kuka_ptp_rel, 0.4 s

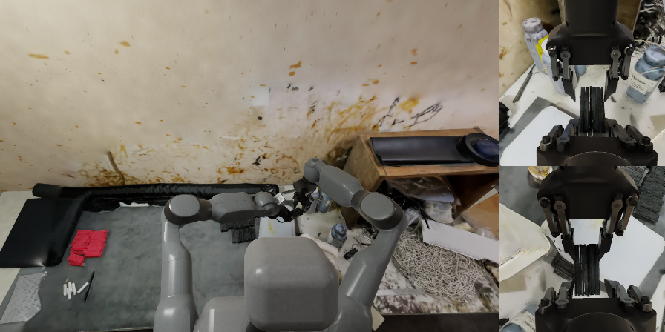R joints 56 58 -112 71 39 7 -68, 568 -235 253, -4 8 -100, 87 49 0, 49. L joints -40 -82 88 -81 -108 28 -7, 545 -201 250, 31 -56 -77, -88 -48 0, 36. Camera -113 36 1359, 67 -2 -75, -3 -100 1

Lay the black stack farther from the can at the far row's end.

R: PTP_REL {A1 0.96, A2 -2.29, A3 -0.91, A4 -0.51, A5 -0.92, A6 2.81, A7 -0.79}
R: GRIP(49.8)
L: PTP_REL {A1 -0.10, A2 4.31, A3 0.41, A4 -5.34, A5 -1.42, A6 -1.91, A7 -3.87}
L: GRIP(0.0)
